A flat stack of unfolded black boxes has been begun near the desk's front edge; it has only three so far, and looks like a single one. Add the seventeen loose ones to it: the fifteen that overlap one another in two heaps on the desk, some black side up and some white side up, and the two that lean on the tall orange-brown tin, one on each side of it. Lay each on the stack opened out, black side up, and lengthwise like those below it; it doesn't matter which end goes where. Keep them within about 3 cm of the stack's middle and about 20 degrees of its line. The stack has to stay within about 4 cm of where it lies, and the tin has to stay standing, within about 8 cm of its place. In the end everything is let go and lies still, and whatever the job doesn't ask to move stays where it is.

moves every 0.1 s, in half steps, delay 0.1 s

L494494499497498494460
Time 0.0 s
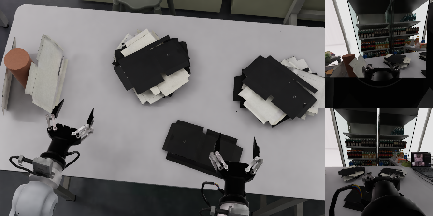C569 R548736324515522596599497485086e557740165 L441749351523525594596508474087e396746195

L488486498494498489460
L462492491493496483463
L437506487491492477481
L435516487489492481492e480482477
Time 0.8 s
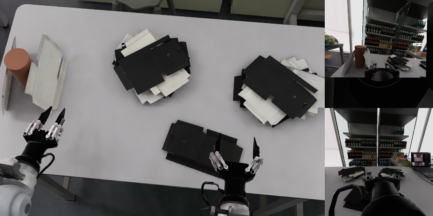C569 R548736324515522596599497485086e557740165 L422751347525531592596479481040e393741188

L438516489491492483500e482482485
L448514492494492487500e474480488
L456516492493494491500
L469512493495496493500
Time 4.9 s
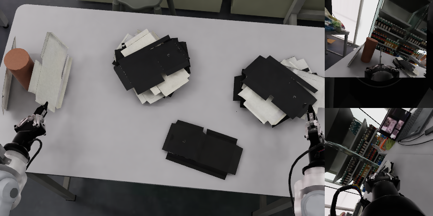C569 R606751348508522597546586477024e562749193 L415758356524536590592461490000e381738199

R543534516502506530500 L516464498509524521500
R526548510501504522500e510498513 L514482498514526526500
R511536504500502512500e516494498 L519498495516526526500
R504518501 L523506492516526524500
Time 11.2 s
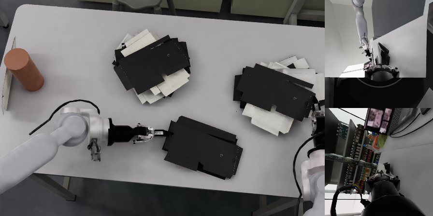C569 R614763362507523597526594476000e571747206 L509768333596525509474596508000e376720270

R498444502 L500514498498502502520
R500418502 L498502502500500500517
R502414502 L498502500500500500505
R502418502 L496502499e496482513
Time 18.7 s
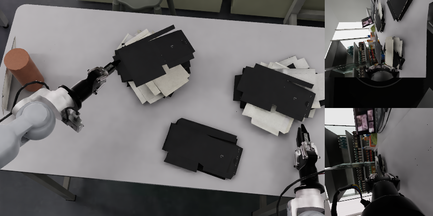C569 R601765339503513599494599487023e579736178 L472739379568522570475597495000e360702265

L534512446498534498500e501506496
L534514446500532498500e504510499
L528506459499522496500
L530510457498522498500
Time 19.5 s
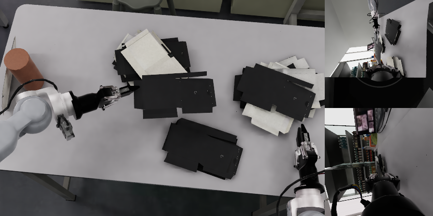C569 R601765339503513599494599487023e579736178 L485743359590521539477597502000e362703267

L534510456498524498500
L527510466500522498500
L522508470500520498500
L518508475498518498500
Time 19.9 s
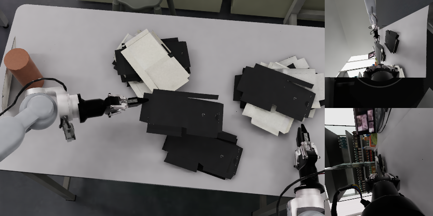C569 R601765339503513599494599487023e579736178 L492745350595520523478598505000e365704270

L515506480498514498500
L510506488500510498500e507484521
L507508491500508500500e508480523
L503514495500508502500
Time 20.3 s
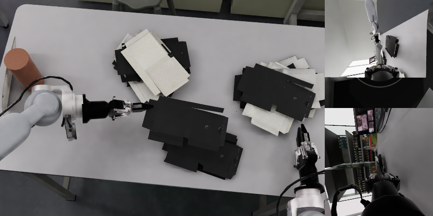C569 R601765339503513599494599487023e579736178 L495747346597519513480598506000e368704274

L505514493498510500500
L505514495498508498500
L504512497500508498500e514484524
L501510496500506500500e510474525
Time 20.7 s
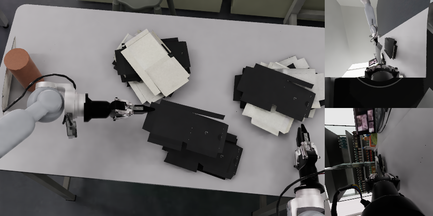C569 R601765339503513599494599487023e579736178 L496749345598518506482598507000e370703277

L500508500
hold
hold
hold
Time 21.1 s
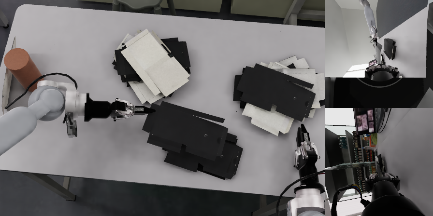C569 R601765339503513599494599487023e579736179 L496750345598519505480598507000e371701280

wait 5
R500504510492502503500 L519514491500498502500
R497506521486504504500 L537528480501496504500
R493492533492502503500 L551542464501496506500
R493488537 L553548462501496508500e513508508
R500494524 L536532472e512500510
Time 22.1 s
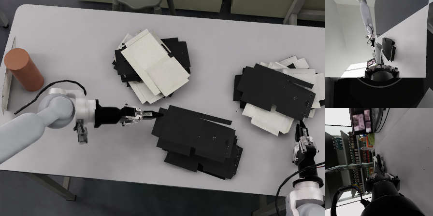C569 R601766344504520598492598481023e580737183 L504757342597523511477597508000e373703280

R501500520 L531538475501500504500
R501502522 L530552483501498504500
R501498518 L523546480
R499500508500500500477 L508542489
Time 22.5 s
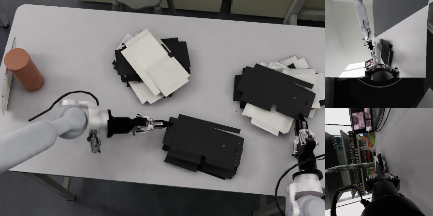C569 R601765348504519598491598481023e580738186 L510765337596524510475596507000e376705282

R498502500500500500477 L498542502
R498502500500500500485 L500536498500498502527
L498518498500498502527
R500478500 L497504496500500500522
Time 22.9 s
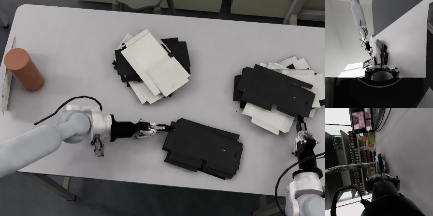C569 R601765348504519598491598481000e580738187 L510770338596525512474596508020e378707282

R500454500 L495504497500502500507e499490506
R498428498 L474504502e490484501
R495420495 L455504509
R495436495502498500500 L453504511
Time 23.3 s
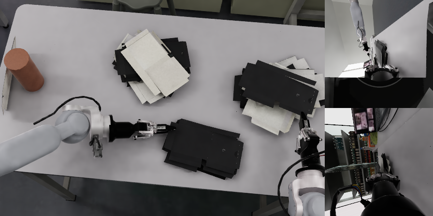C569 R601757348504520598491598480000e582737185 L508770338596524511475597508026e377706282

R478466473502496500500 L461498508500498502500
R458492452e476498451 L465486507
R447500441500496500500e469498440 L462482506500496500500
R447498441 L475482510500486500500
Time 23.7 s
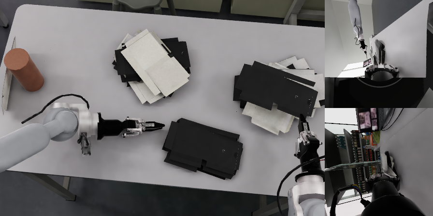C569 R596751342503519598492598481000e581735179 L500769340596525512474596507026e373704280

R451496443500496500500 L488484512500478500500e473486480
R449500443 L495486507500478498500
R449498443500496500500 L491492509500478500500
R447500441 L488494514500476500500
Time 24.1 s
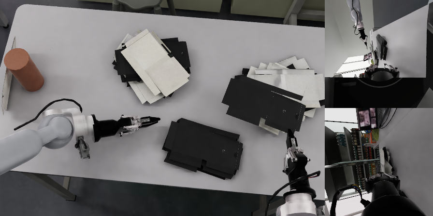C569 R585751329500519598492598481000e574732166 L497766344593524529474596504026e368701276

R451498441e463482441 L489488518500476498500
R449500441500496502500e459480441 L489488520500476498500
R449498443 L487490522500476498500
R451500443 L487490520500476498500
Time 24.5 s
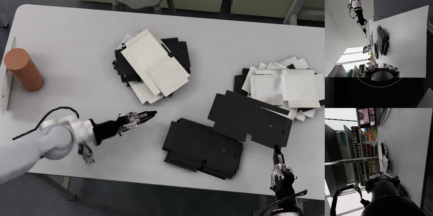C569 R576751319498519598492598481000e569729157 L495764349587523543474597500026e366702273

R449502441500498500500 L487492520500474500500
R447506441 L489490520500474500500
R449506443498496502500 L491488518500478498500
R466504465 L493492509500488498500
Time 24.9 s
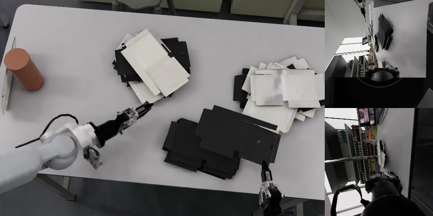C569 R567752308497519598492598481000e563723147 L492762354578522559475597496026e365703271

R476516475 L492494513500484500500
R479524479502498500500 L487494520500478500500
R480534477 L494492515500482498500
R485528482 L498494510500488500500
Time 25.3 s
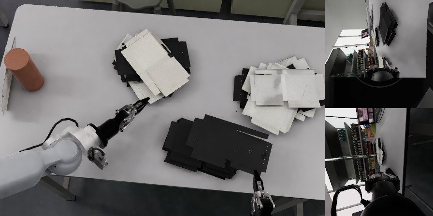C569 R562755303496518598492598482000e560719143 L490761358569522569477597493026e365704270

R491514491 L496492513500484500500
R495504497 L496490513500480498500e509524491
L501492506500482498500e509528491
L499494506500484498500
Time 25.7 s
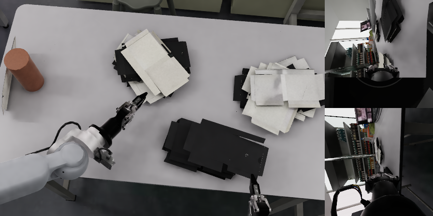C569 R560757302495519598492598481000e559719142 L488759362559521578478597490026e366707270

L501494504500492500500
L500502502500492500500
L497508505502486500500
L502512500500488498500e516536487
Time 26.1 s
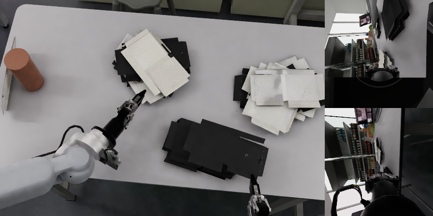C569 R560757302495519598492598481000e559719142 L487760363551521583479597489026e368711269

L504506497e508526487
hold
hold
hold
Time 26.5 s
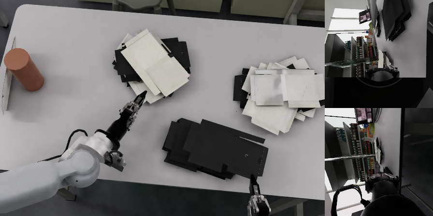C569 R560757302495519598492598481001e558719142 L488760363550521584480597488026e370714268

hold
R473506510 L503510510503498504500
R444510520 L509520517505496505500
R456506517 L510516511
R460514518 L507514509e513524492
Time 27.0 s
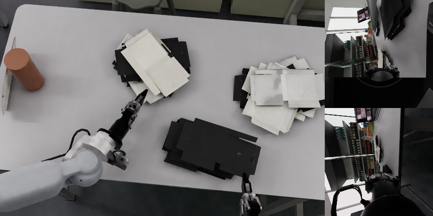C569 R554759303496519598492598481001e556722143 L488762365548520585478597489026e372716269

R453530521498500500500 L506512513503498504500e515528490
R452530519 L504514512
R475538510 L511506521
R493550505 L517502532
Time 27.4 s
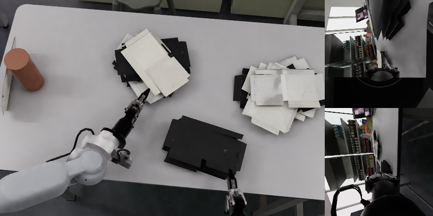C569 R546764307495519598492598481001e553726146 L490765368547520586477597490026e375721269

R498540502498500500530 L519498536e527524504
R500518502500500500530e517502508 L515498534e526526498
R502504500500500500524e521498505 L507502519500498500473
R504504497500500498507 L501500508500500500473
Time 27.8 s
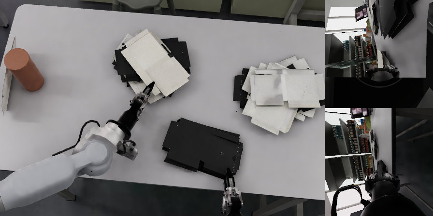C569 R546769307495519598492598480028e554727147 L493764374547520586476597490018e379724269

R519502481 L500500500500500500483
R533502463 Le502516486
R545498451 L498474500e498510484
R545488449 L500450498
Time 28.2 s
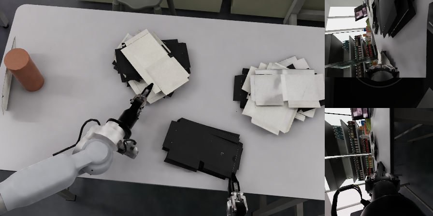C569 R551768301496519598492598481029e557722144 L493764373546521586476597489000e379724269

R531458467498500500495 L502418500499502492500
R516434483498500500495 L500406502496502488500
R520430515502486498500 L503424504491506481500e485500484
R536448535501472494500 L505448503488512473500e490510475
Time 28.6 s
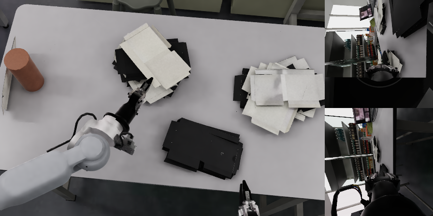C569 R555760297494520598492598480025e560715140 L494751373549521585482597487000e376722268

R540466535501478492500 L495480505489508479500
R544476536501482494500 L491486507492506485500
R545480542499480496500 L497486505489508483500
R560474552501478492500e569506554 L495484505489510481500
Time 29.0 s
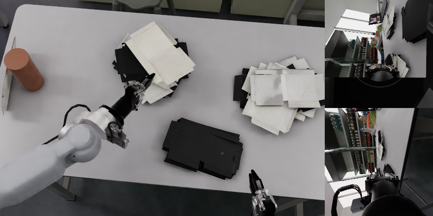C569 R561753303478520595497598479025e574712145 L495746373558520579496598479000e375723265

R557472554501478492500 L493482505487512482500
R563472555501478494500 L493484505487512484500
R556474552501478494500 L493484505487510484500
R548492537501482494500 L496482503485512480500
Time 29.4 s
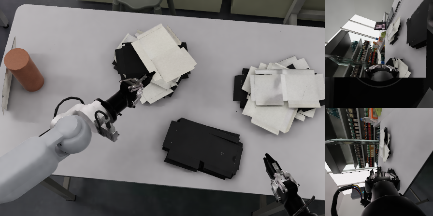C569 R571747314461520590505598480025e590711158 L496742373569518570508594468000e373722264

R532506526501484496500e565464553 L496478501480516477500
R520510513500490498500e552458537 L494478501478516477500
R509510505 L494476501478514477500
R502506500 L497476496476516477500
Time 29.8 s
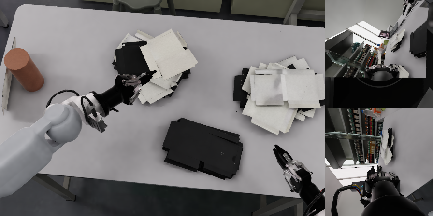C569 R575748318454521586509598481025e600705166 L496738371579515559520585451000e373721265

Re519472507 L499476494476516477500
Re526464510 L499474494477514479500
R502506498 L500478490475514480500
R502504500 L500476488473514480500
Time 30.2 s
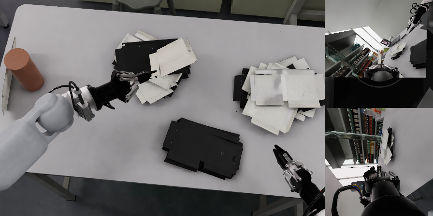C569 R575748318454521586509598481025e602702167 L497733369588512546526570433000e374721266

L502476488471514480500
Re522468511 L502476486471512480500
R500496502e524464513 L502478486471512482500
R498504498 L502482484469510484500
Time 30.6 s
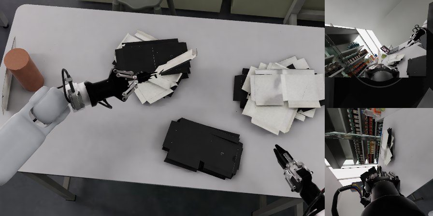C569 R576748318454521587509598481025e603700168 L497730366593508537528551419000e375721267

L502482484467510485500
L503484479467508485500e507512495
Re516474510 L503486481468506487500e507514491
Re518472509 L502490475466506487500
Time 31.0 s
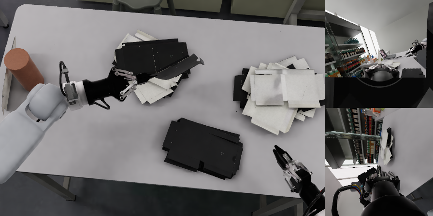C569 R575748318454521586508598481025e605698168 L498727362595506529527526407000e375722267

L504492473466506487500
L504500471464504489500
L502506471464502491500
L501508469465498493500
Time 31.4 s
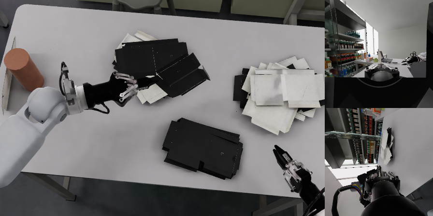C569 R575748318454521586509598481025e606695170 L499726357597505524525494403000e375724264

Re511480508 L500510472465496493500
Re511480508 L501508467464496491500
L500510470465494493500
L499512466465492493500
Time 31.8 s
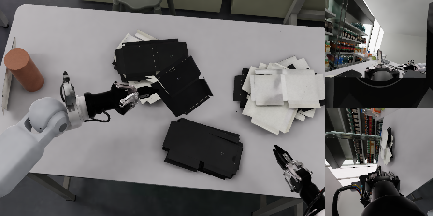C569 R575748318454521586509598481025e608694170 L499729351596507527527467410000e373726258

L499510466467490493500e491518455
L501512465467488493500e493520453
L503508465467486493500
Re509484507 L503510463467486493500
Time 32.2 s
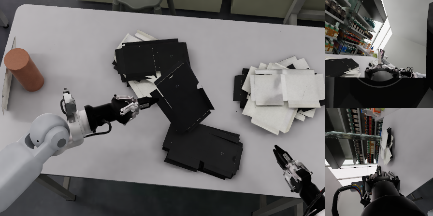C569 R575748318454521586509598481025e608693171 L499732346594510532532446422000e371728251

Re509484507 L501510464469486493500
L499510466468484491500
L501508465468482491500
L503508465470480488500
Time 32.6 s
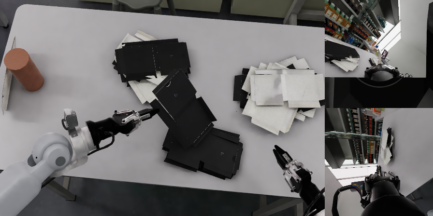C569 R575748318454521586509598481025e609692171 L499736339590515541537425445000e370731241

L503506467472480488500
L501510467470480486500
L500508472472478486500
L498508474474476486500
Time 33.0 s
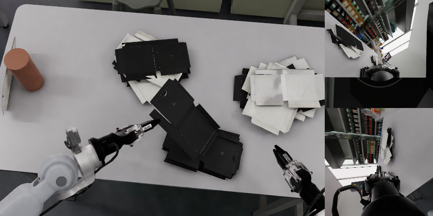C569 R575748318454521586509598481025e609692171 L499738334585517550537414466000e372735233

L500506474473476484500
Re507488505 L498508474475476482500
Re507488505 L498508476475476482500
L497512478475476482500
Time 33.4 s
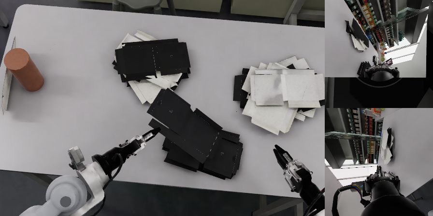C569 R575748318454521586509598481025e609691172 L499742329576519562530405493001e378740221

L499508480477476479500
L499514480477476479500
L499516480476478477500
L498518488485486484500
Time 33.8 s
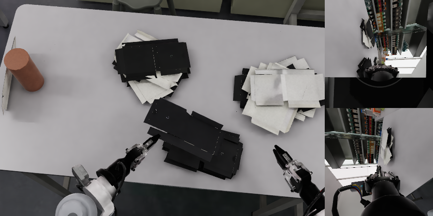C569 R575748318454521586509598481025e609690172 L499745325568520570515402513001e384743211

L497520494493492493500
L496520501497494496500
L498516500
L496516501498498498500
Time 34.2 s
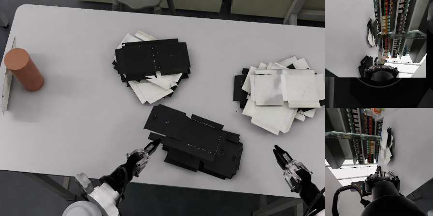C569 R575748318454521586509598481025e610690172 L499748324567519572510402517001e387745207

L494516501497496496500
L494514503
L494512503
L494504503
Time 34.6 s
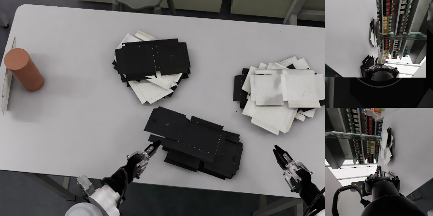C569 R575748318454521586509598481025e610690172 L499750324567519572508402519001e388745206

L496500503
L496500503
L496500503
L496498503
L496500501
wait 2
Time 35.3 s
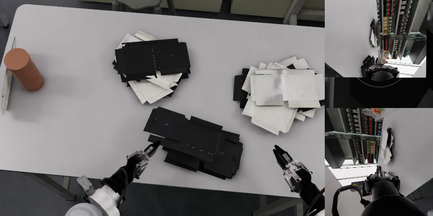C569 R575748318454521586509598481025e610690172 L499751324566519572508402519001e388745205

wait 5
L529504494502508498500
L558510485505518495500
L568532482507520495500
L558550485506518497500
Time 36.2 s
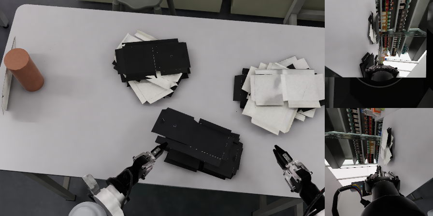C569 R575748318454521586509598481025e610690172 L507752322573514567506401514001e390746208

L541546488502514500500
L516548496500506500500
L502556498
L499562496
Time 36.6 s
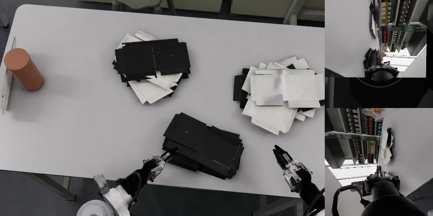C569 R575748318454521586509598481025e610690172 L512761321576512563506401512001e391747210

L501554494e513504490
L503532495498502500530e511504490
L500520498498500500530
L496508501500500500524
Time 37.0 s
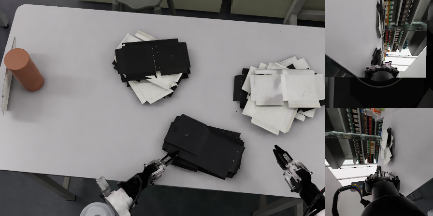C569 R575748318454521586509598481025e610690172 L512768321577512563506401512014e392748209

L496506499500500500508
L470508490
L445508484
L441488483498500502510
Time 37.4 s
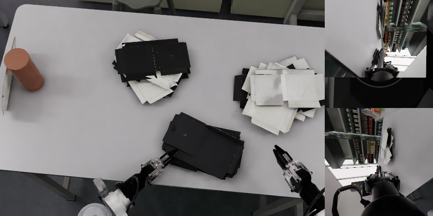C569 R575748318454521586509598481025e610690172 L507768319577512563505401512029e389745207

L449468483498500502510
L468432491505498503508
L482412499511496506500
L480434503522492511500
